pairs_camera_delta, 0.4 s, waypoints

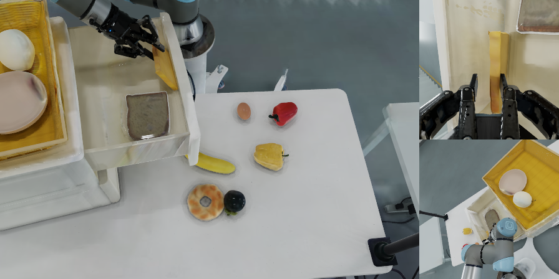R -145 -236 945, 65 35 67, -74 46 48, 34. Camera 999, 3 -45 -89

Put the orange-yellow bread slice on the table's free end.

position x=+3 y=+2 z=+6 rotation rx=-0.3 ry=-1.6 rz=+0.8 grip=+1
